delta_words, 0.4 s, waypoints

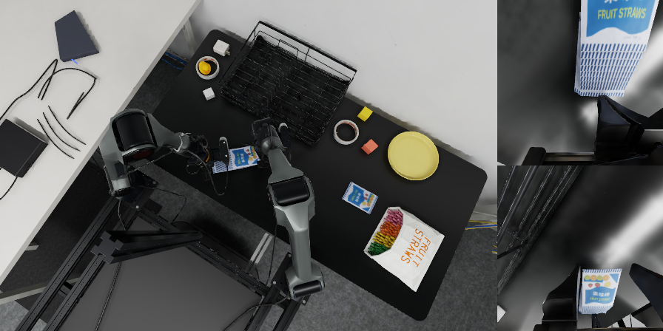R 43 1034 273, 1 100 -2, 16 -2 -99, 84. L -148 1063 236, 8 100 2, 16 0 -99, 0. Camera 1081, 0 98 21, 100 0 0

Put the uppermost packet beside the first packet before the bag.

R left 7 down 16 near 3 tipaway 0 open 1 L right 2 down 2 away 1 tipaway 0
